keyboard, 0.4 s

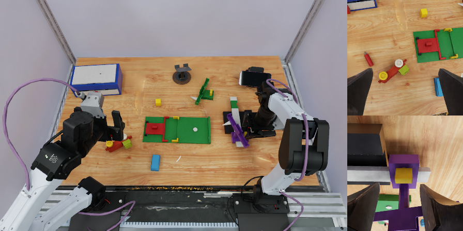R 283 888 466, 0 100 0, -1 0 -100, 56. L -231 700 405, 19 46 87, 98 -7 -17, 90. Camera 958, -2 85 52, 100 2 0

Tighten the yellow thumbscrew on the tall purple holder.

-
